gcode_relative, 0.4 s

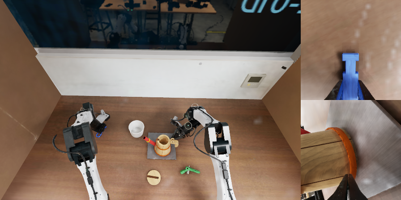R 391 -61 42, -38 74 -55, 33 -45 -83, 0. L 456 397 15, 23 -11 -97, -43 -90 0, 15. Camera -45 70 889, 66 1 -75, 3 -100 1

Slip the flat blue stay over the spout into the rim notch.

T2 G91 G1 X-0.7 Y-1.3 Z12.2 A0.4 B-0.1 C-0.5 S0.0
